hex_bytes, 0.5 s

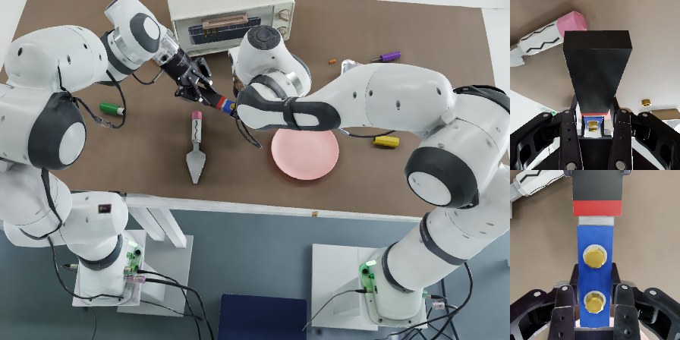R -20 1018 601, -16 99 6, 42 2 91, 31. L -111 1011 645, 59 76 -26, 41 0 91, 39. Camera 1111, 2 92 38, 100 -2 0

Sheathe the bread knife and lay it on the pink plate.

8067FB7FA8128118017197F7801803800800800FFF
